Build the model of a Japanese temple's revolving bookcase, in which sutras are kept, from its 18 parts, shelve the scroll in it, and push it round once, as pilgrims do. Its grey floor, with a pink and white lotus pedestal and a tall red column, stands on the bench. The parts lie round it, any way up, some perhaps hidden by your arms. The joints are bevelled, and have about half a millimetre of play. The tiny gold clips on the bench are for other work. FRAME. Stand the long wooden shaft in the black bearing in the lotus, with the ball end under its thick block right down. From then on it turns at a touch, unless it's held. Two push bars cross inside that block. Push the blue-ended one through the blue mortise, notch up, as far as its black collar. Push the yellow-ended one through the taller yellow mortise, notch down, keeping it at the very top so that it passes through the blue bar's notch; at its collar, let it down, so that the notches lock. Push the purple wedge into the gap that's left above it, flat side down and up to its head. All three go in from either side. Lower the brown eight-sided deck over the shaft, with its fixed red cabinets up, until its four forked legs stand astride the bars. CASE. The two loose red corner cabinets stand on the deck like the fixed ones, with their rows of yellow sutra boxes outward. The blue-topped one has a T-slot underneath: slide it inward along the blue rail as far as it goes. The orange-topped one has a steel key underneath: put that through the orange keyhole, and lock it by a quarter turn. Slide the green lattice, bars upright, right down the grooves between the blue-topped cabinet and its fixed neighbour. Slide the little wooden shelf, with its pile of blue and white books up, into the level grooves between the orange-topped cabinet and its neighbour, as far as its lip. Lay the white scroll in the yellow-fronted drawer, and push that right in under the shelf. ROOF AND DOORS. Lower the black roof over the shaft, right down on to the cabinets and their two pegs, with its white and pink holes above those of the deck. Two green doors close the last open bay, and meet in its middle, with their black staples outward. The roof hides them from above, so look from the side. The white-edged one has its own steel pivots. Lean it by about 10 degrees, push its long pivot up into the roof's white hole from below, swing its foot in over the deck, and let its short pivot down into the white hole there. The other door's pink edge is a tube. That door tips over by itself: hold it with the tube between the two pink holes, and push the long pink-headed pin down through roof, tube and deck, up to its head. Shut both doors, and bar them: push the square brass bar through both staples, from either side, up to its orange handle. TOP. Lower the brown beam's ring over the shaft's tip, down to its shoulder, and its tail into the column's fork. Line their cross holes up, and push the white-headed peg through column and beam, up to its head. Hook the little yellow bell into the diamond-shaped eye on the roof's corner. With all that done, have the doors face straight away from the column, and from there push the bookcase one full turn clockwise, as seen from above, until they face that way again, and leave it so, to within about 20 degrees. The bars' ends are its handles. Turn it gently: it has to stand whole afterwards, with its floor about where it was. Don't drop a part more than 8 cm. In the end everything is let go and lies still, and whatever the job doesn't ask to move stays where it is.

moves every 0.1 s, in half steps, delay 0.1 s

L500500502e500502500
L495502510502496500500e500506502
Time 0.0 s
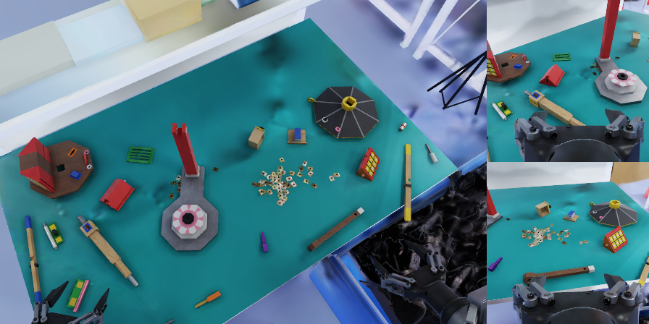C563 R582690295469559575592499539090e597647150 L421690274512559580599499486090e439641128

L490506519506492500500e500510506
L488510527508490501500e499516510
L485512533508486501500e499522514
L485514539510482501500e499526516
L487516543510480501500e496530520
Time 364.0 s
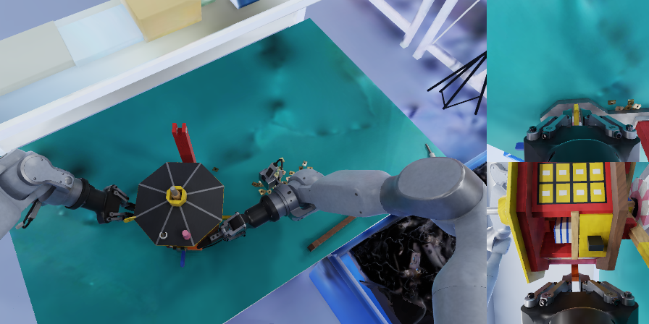C563 R476694293413500450499600503011e585623298 L439711317557582501502498600013e379609238

R494500504
R490500503
R492500501
hold
hold
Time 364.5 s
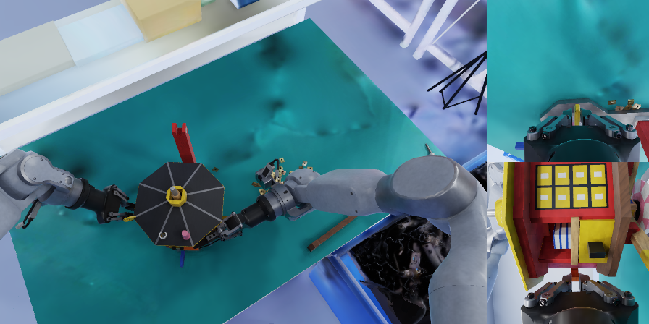C563 R474694294414501450499600503011e583623298 L439711317557582501502498600013e379609238

hold
hold
R500500502502500500514 L500500500500500500510
R500500502502500500507 L500500500500500500510
R500500500502500500505 L500500500500500500507
hold
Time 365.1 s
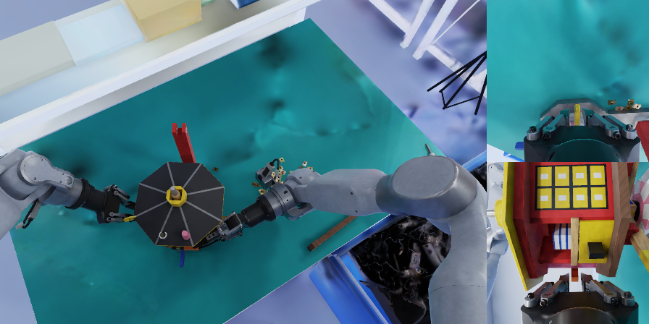C563 R474694294414501450499600504018e583623298 L439711317557582501502498600021e379609238

hold
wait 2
R510500497 L488482499
R521500494 L478468500
R518500495 L480470502
R523502492 L488478503
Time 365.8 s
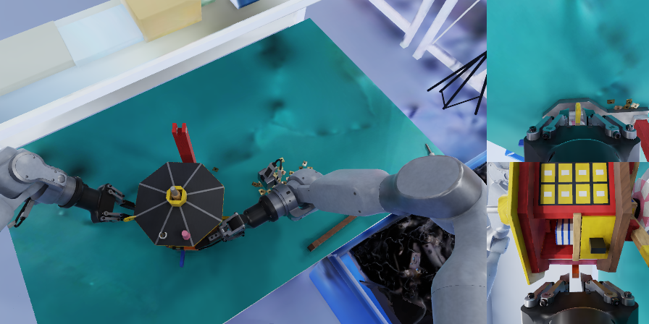C563 R476694293414501450499600504017e584623298 L436708317557582500502498600022e379608237

R525502490 L490482499
R527502492 L492484501
R521502494 L494486502
R518500495 L494488502
R516502495 L494490502
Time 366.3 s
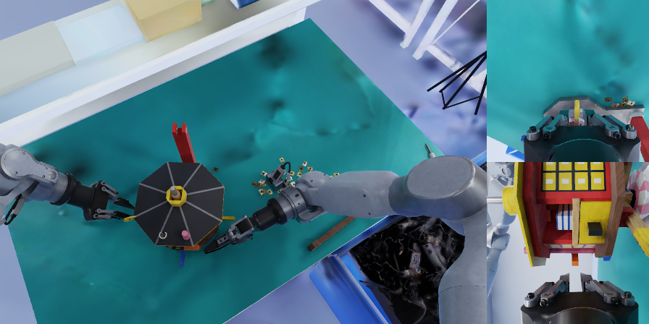C563 R481694292414501450499600504017e588621297 L434704317557582500502498600022e378607235

R514502495 L496490502
R512502495 L496490500
R512500495 L496490500
R512500497 L498492500
R508502499 L500494500
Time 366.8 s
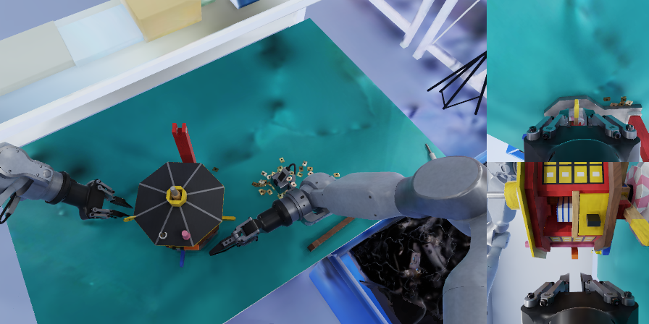C563 R484694291414501450499600504017e590620297 L433703317557582501502498600022e378606234

R504502498
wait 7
R521492520508500497500 L493498493498490496509
R541482539519500493500 L483496485495482492509
R552474556525502492500 L476500478493476489506
R531482535516500495500 L487502485494486494500
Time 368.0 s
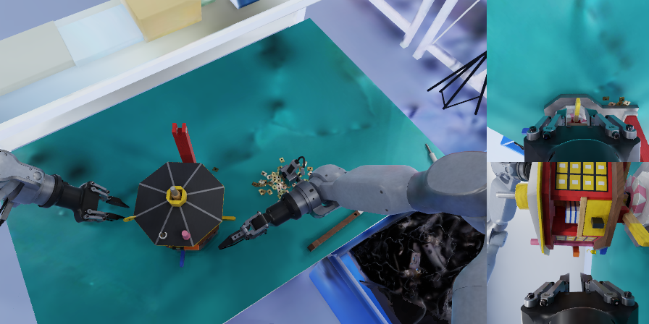C563 R490692295414508450502599512017e594615296 L431701315560580504493500600029e376606231

R530484530516500495500 L487502485494486494500
R539482537521500494500 L487496485495482492500
R550472554525502492500 L478500478493476489500
R531482535514500495500 L487500485494486494500
R532482533514500495500 L487502487494486494500
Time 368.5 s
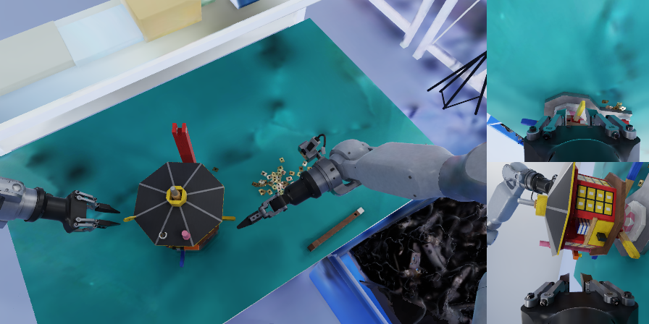C563 R500688305414521453507595529017e600604295 L427700312565575510478506597029e374606223

R541482539521500492500 L487498485495482492500
R550472556527502492500 L478500480493476491500
R531482535516500495500 L487502485496484494500
R532484533514500495500e504464494 L487502487496486494500
R541482539519500493500e507458491 L485500485493482491500
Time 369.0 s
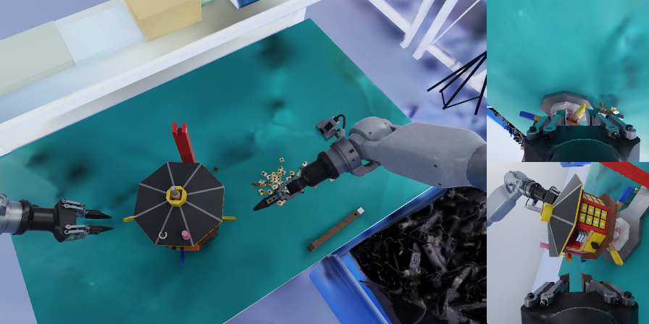C563 R509684314416533457512589544017e605596292 L423699309568571517465512593029e372605215

R550474554525500492500 L478500480493478489500
R533482537517502493500 L487504485494486494500
R533482537517502493500 L487504485494486494500
R543482540521500494500 L485500487495480492500
R552474554525500492500 L476502478493476491500
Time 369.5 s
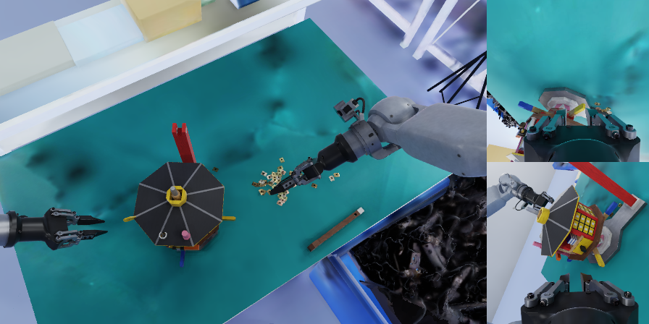C563 R519679323418544463517580558017e608588289 L420697306571566525452519586029e372605209

R533484537516502495500 L487504483494486494500
R509490517506502498500 L483502483493482489500
L474500478491472485500
L461506467487464485500
L466504467487466483500
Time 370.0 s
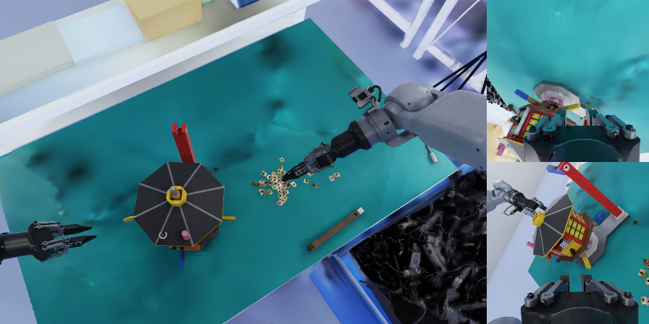C563 R524677329419550468520573565017e610584287 L414696302571560536438530572029e372603200

L470504468489466483500
L466506467489466483500
L469506463487466483500
L469508465487466483500
L471508464487468481500
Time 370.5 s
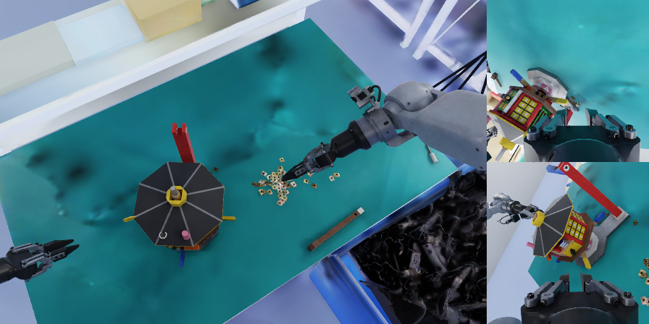C563 R524677329419550468520574565017e610584287 L405695296566553553425546547029e373599188

L471510462487468481500
L469512461487468481500
L471512460487468481500
L473514458487468481500
L475514456490468479500
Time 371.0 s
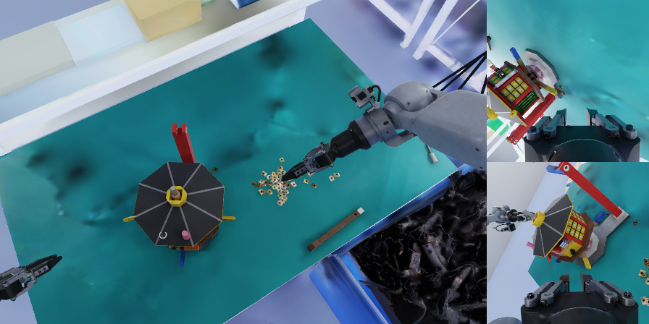C563 R524677329419550468520574565017e610584287 L397696288558547567425563520029e375595179

L475516456490468479500
L478518454488468479500
L480518454490470477500
L484518455490470477500
L484518453490470475500
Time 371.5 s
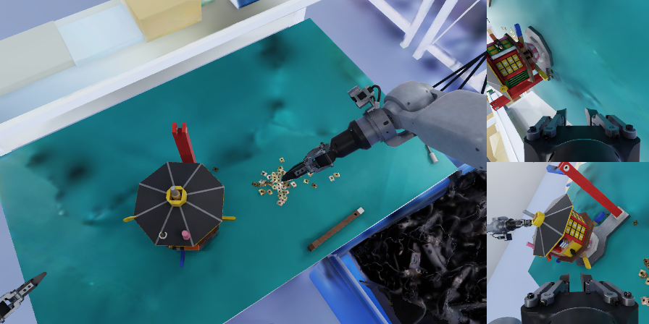C563 R524677329419550468520574565017e610584287 L390698279545542579437578495029e377592173

L486518451490470475500
L490520451490470475500
L494518451490470475500
L498518452492472473500
L498518452494472473500
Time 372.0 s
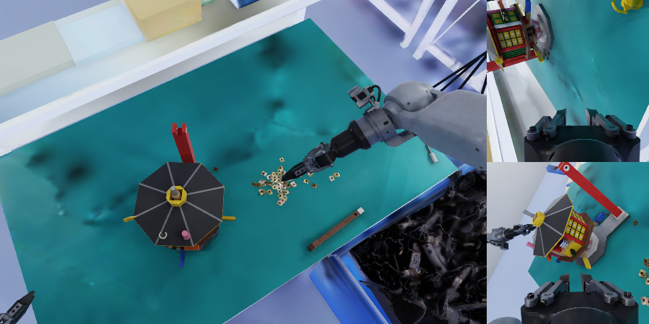C563 R524677329419550468520574565017e610584287 L386701268531539587460588475029e379590170

L500522452492472473500
L502520452494472471500
L506518454496474472500
L510520455494474471500
L510514475495486482500
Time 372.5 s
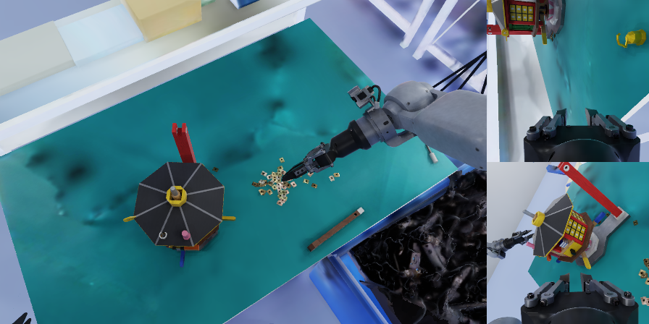C563 R524677329419550468520574565017e610584287 L384705257517537591491593465029e379590169

L512510477497488484500
L508510479499484482500
L512514473497484482500
L511508485499492490500e502508494
L509506489499494490500
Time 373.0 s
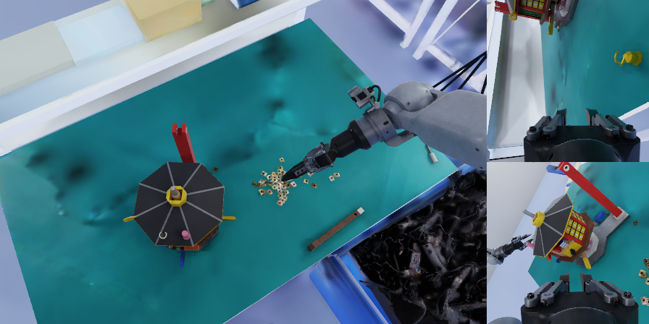C563 R524677329419550468520574565017e610584287 L386707251510536593509593463029e379591169

L507506489499492490500
L507508487499492490500
L509506487501492490500
L507506489501494490500
L509506489499494490500
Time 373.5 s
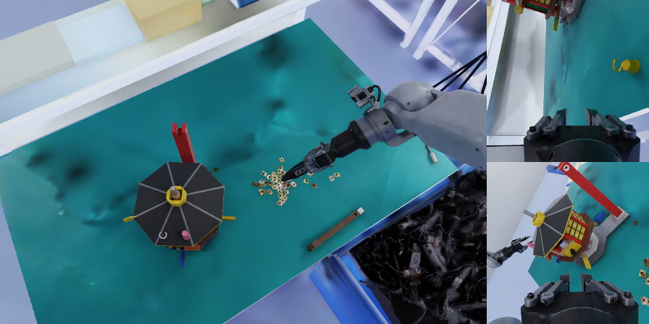C563 R524677329419550468520574565017e610584287 L387708249506535594519592465029e379592169

L507506493498494494500
L506504494
L504502498
hold
hold
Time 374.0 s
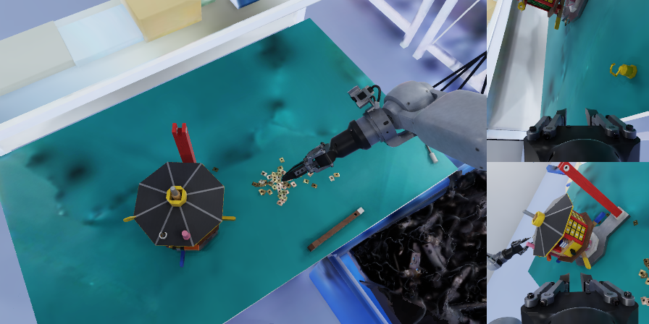C563 R524677329419550468520574565017e610584287 L387709247504535594523591465029e379593169

L507506487501490486500
L514512473502480474500
L523516464500476470500
L525514468502474470500e522522450
L526512470505474468500e536524425
L524512472505474468500
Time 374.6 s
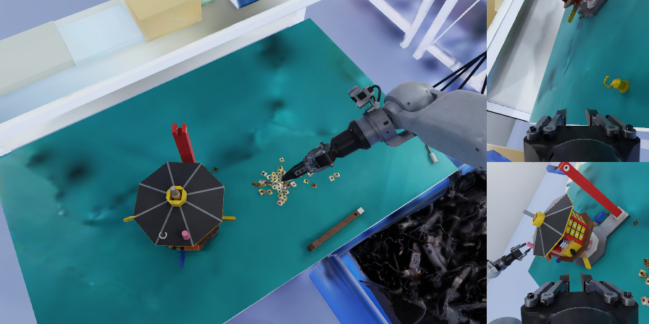C563 R524677329419550468520574565017e610584287 L391711241494533594549583474029e381598164

L526510476507474468500
L528510476507474468500e550524428
L530510478507476468500e559524418
L526504480508474471500
L527502486510474471500
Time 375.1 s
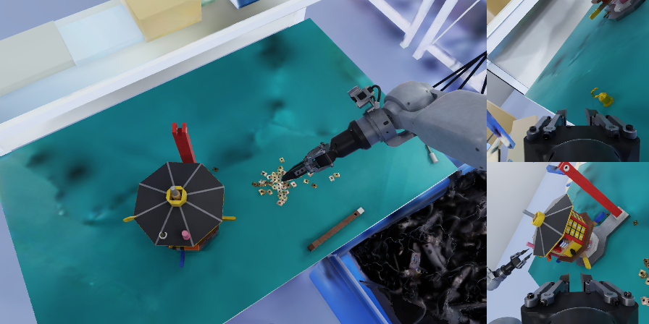C563 R524677329419550468520574565017e610584287 L397714234481531593574567492029e392604147

L531506484511476469500e561526439
L531506486510476471500e573526434
L525500486512474471500
L529498492514476471500
L531502492512476471500e574524452
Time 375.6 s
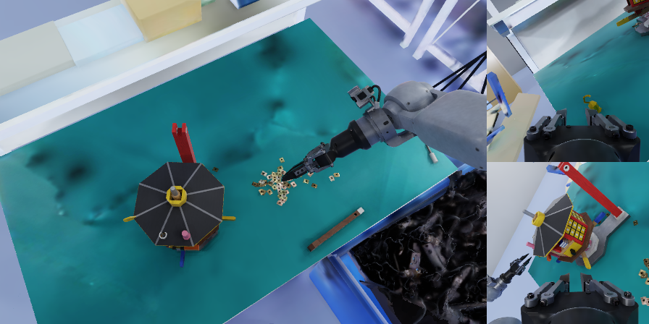C563 R524677329419550468520574565017e610584287 L403714231469529590588545516029e406610134

L531500492514476471500e588524447
L525494494516474473500
L514498499509484485500
L518498499507488487500e560512473
L516498497509486483500e575510468
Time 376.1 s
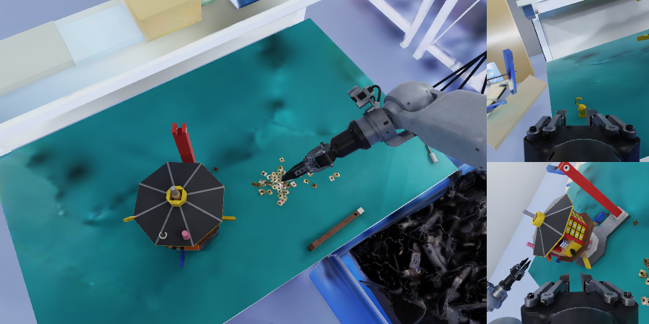C563 R524677329419550468520574565017e610584287 L410715229458527587590524536029e420615126

L512496497511484483500
L506496500507490493500
L510498501505492492500e556506482
L512498499507490489500e570506479
L508496497509486489500
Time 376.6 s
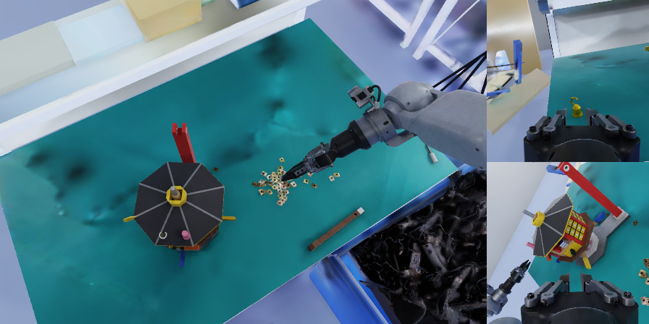C563 R524677329419550468520574565017e610584287 L413714229453527584588511546029e434617121

L510496499509488489500
L510498501507492491500
L506498500e535500493
Le533498493
L496498498
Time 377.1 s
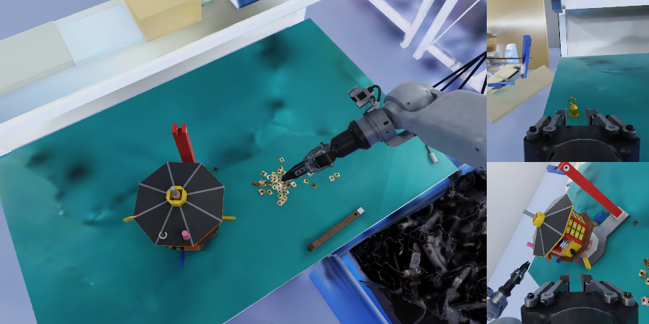C563 R524677329419550468520574565017e610584287 L414714229449526582585502553029e442619119

hold
hold
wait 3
L491512517
L479522534500498498500
L472526546
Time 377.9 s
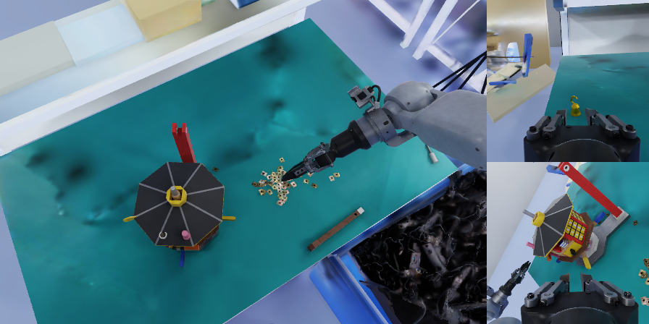C563 R524677329419550468520574565017e610584287 L413715230448527581584502554029e444620119

L472524546502498498500e513548511
L473524542e521546510
L473520536502496498500
L480516528
L488512523
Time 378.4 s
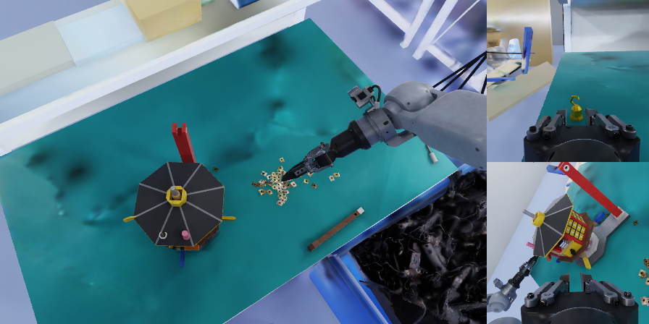C563 R524677329419550468520574565017e610584287 L407721240447527580583500555029e444631122

L491508513e512514503
L495504508e516508501
L496502502500498500471
L498502502500500500471
L498500502500500500481
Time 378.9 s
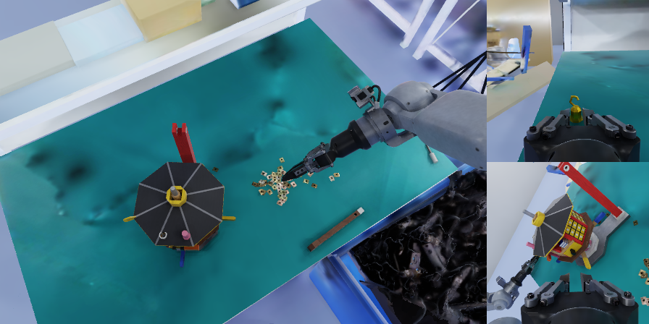C563 R524677329419550468520574565017e610584287 L405723242447527580583500555018e445634123

L498500500500500500486
L498500500500500500486
L500500500500500500486
L500490502
L500478500
L500448500
L498424498
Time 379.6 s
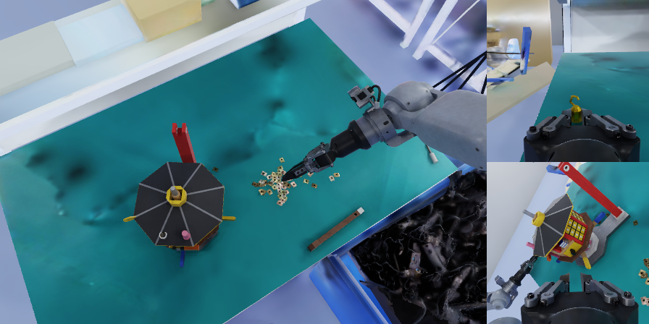C563 R524677329419550468520574565017e610584287 L405720243447527580583500555015e445632122

L498444500
L500478500
hold
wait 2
L501502514498504500490e490504503
L504508554498518498490e463518513
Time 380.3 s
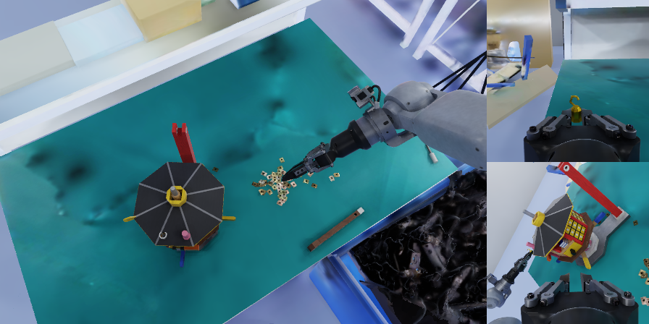C563 R524677329419550468520574565017e610584287 L405712243447528580584500555015e442626121

L509506609498536496490e425536530
L516498654498548496490e392548552
L528482681498558494490e370552572
L545458694499566492490e360544591
L557432685498568494490e361530605
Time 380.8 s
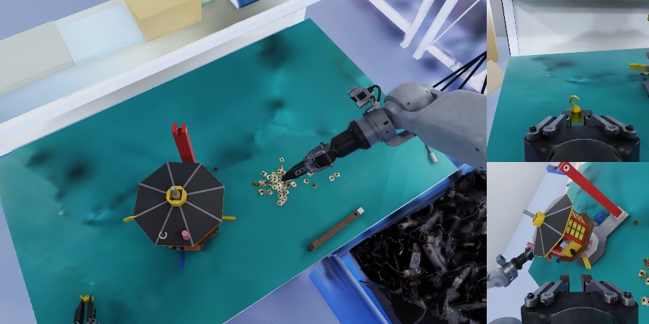C563 R524677329419550468520574565017e610584287 L412713274483534592598495519015e421634132

L567408664500568496490e371512612
L572396632498562496490e387496609
L564396597496552496490e408484597
L553410564498540498490e434480577
L533440537500524500490e462484547
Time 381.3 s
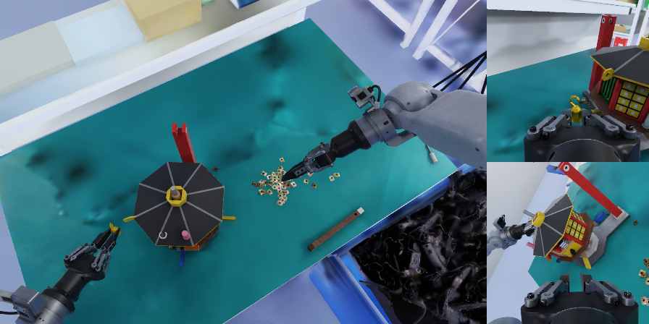C563 R524677329419550468520574565017e610584287 L429693307535538586594488467015e393635156

L513474515500510500490e484494519
L504492502
hold
hold
hold
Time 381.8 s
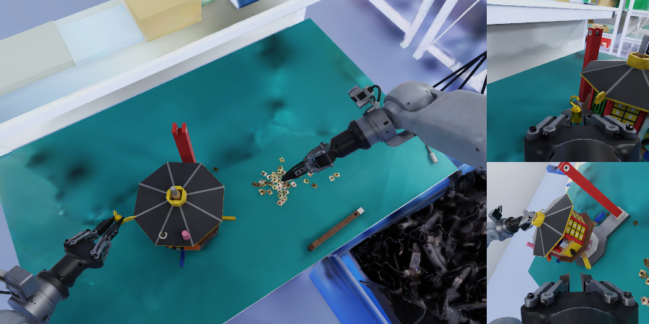C563 R524677329419550468520574565017e610584287 L432687310541538583591488460015e389633161

hold
L512498499
L520498500502500500490
L524496500
L516496501504500500490
L514496501
L512498501
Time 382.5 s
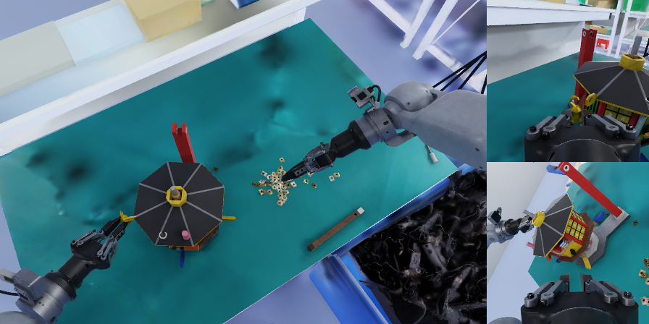C563 R524677329419550468520574565017e610584287 L436687310541537583591489460015e390634161

L512498501
L512498501
L512498501
L510498501
L506498502
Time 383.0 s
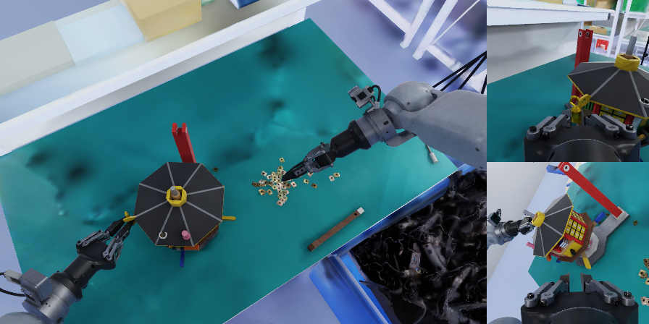C563 R524677329419550468520574565017e610584287 L439687310541536583591489460015e390635161

L502500502
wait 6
L500500496
L503500492502498500490
L505500490
L505502490
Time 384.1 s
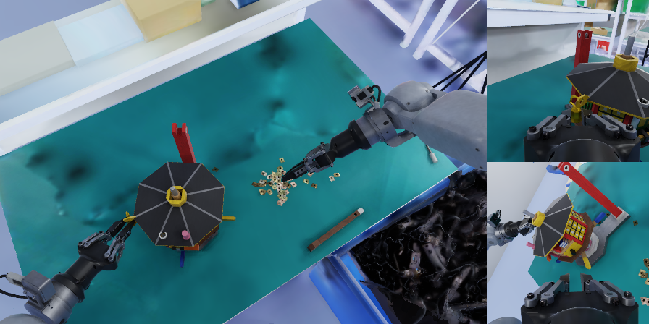C563 R524677329419550468520574565017e610584287 L439687309541536584591489461015e391635160

L503502492
L503502492
L503502492504500500490
L502502494506500502490
L502506494508500503490
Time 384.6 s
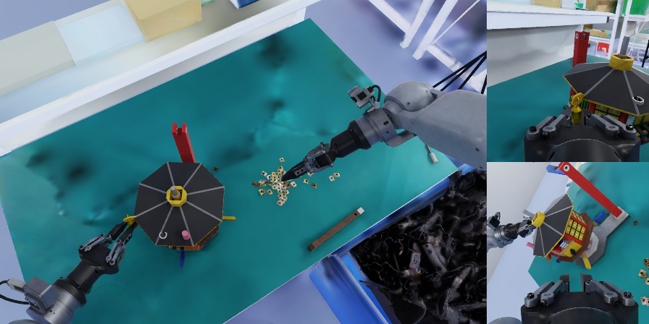C563 R524677329419550468520574565017e610584287 L440687308540534585591491460015e392635158

L500504496512500505490
L498506496506500502490
L498506498
hold
hold
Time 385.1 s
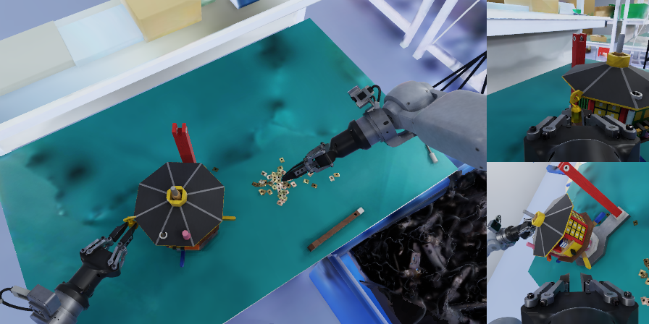C563 R524677329419550468520574565017e610584287 L440687307539530587592495460015e393636157

hold
L500502500504500502490
L500500502508500505490
L498502502512498505490
L498500504515498507490
L498504504517500507490
L498502506518500505490
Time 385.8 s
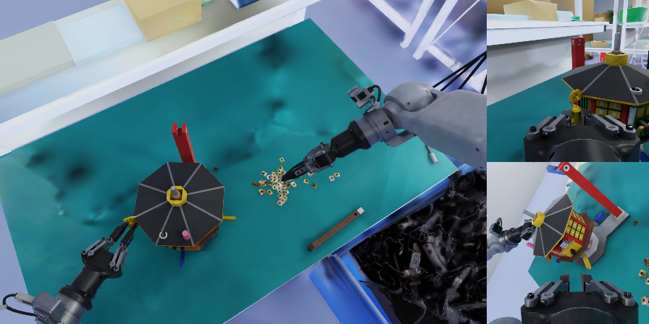C563 R524677329419550468520574565017e610584287 L440687308538523589592503460016e395638156

L498504502510500503490
hold
hold
hold
L500498500500500502514
L500500500500500500507
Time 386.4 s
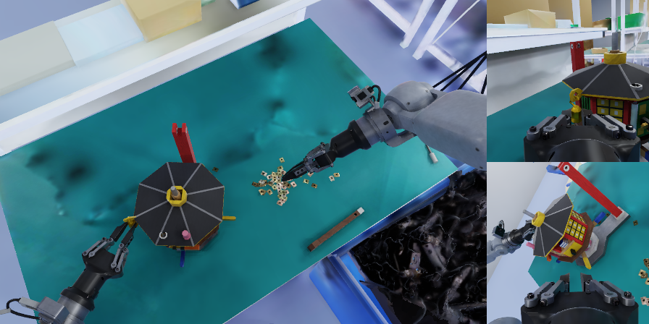C563 R524677329419550468520574565017e610584287 L440687308538519591592507460016e396641156

L500498500500500500505
hold
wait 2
L497498490
L492496479
L488494471
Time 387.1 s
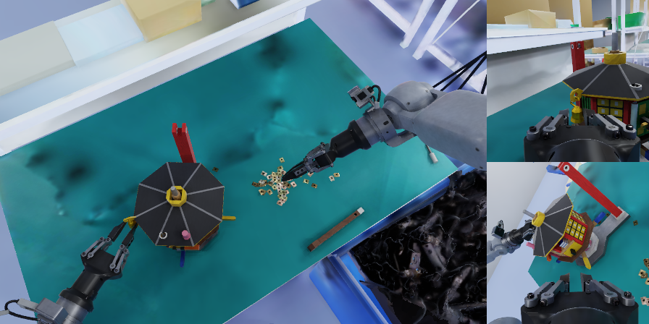C563 R524677329419550468520574565017e610584287 L439687307538519591592507461023e397640155

L488494473
L490496477
L493496481
L495496484
L495496486
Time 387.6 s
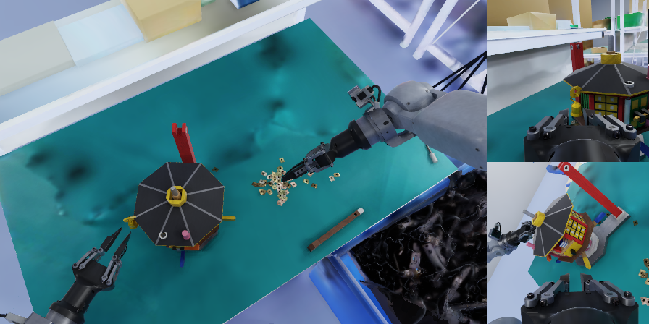C563 R524677329419550468520574565017e610584287 L437686301538519591591507460023e397635151

L495498488
L495498490
L495498490
L497496490
L498498494
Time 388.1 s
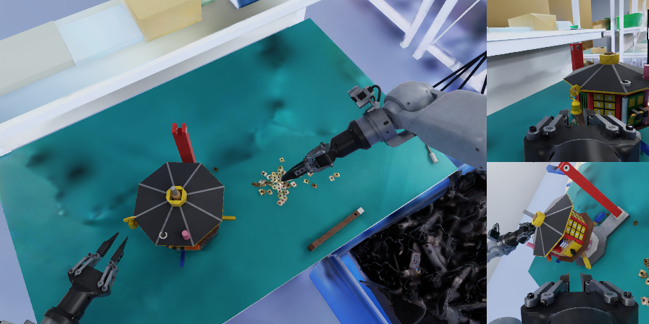C563 R524677329419550468520574565017e610584287 L435685299538519591592507460023e398633148

hold
hold
hold
R510508497506492496510 L512508473500496498500
R521516494513484493510 L524516448498494496500
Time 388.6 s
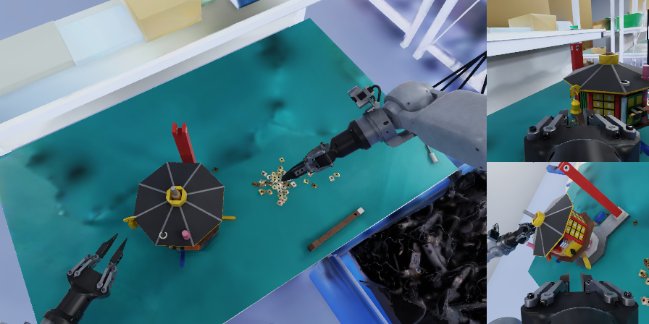C563 R525677329420551468520573565018e610584287 L436685297537519591592507461023e399632147

R525518494515482491508 L531522432494492496500
R518512497510490495500 L522514456496494498500
R518512497510490495500 L522514454496494496500
R523518494513486493500 L525516444498494496500
R525518492515482491500 L531522432494492496500
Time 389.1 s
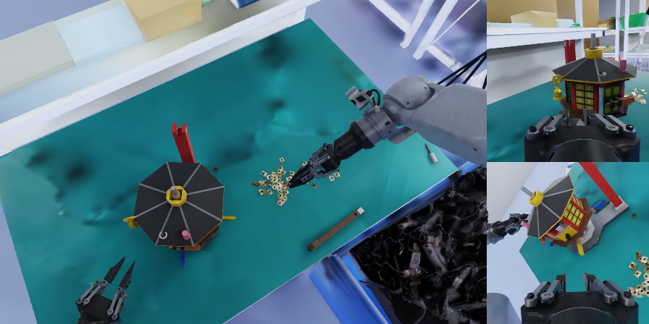C563 R530681327427559464515564575027e608582288 L441689285533520592594504466023e408628137

R516512495510488495500 L520516455496494498500
R516512495510488495500 L522512456496496496500
R523518492513484491500 L525516444496494496500
R523518492515482491500 L531524432496492496500
R514510495508488495500 L522516454496494498500
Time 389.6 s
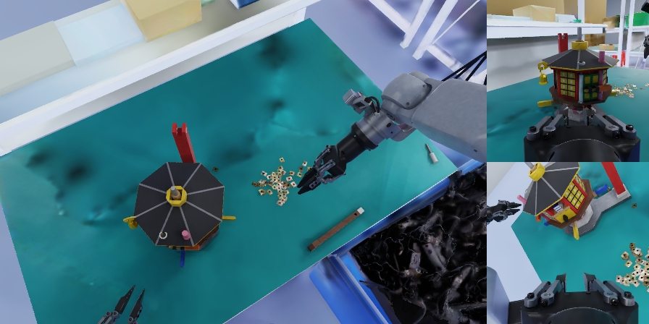C563 R535685326437567462508554584027e607580288 L448693271529521593596500470023e417622129

R517514493508488495500 L520518453496494498500
R523518494513484493500 L525516444496494498500
R525518492515484491500 L529524432494492494500
R515512493511490493500 L518518453496494496500e550482478
R521516492513484493500 L506512478e535496485
